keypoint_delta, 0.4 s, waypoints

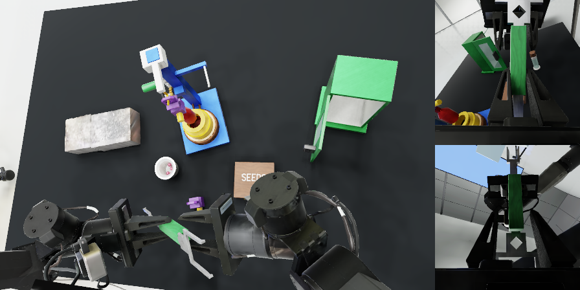R -159 457 -51, -97 26 1, 10 40 -91, 39. L -204 478 -48, 99 7 14, 10 41 -91, 18. Camera 703, -23 96 18, 97 23 0

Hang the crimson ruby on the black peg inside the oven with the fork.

R484505498499497502500501495 L500500500498492516502507484
